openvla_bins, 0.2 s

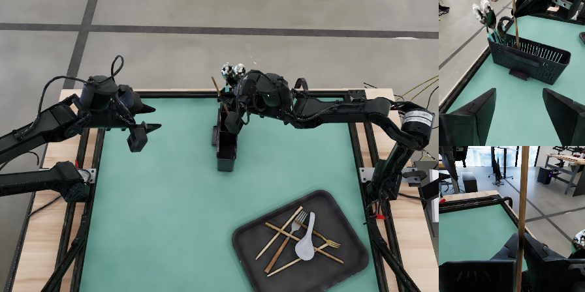R 10 -142 951, -84 -25 48, 43 -85 30, 5. L -182 -77 913, 76 -3 65, 38 83 -40, 50. Camera 1016, -1 -42 -91

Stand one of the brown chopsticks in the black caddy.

129 132 136 128 128 128 0 128 128 128 128 128 128 160
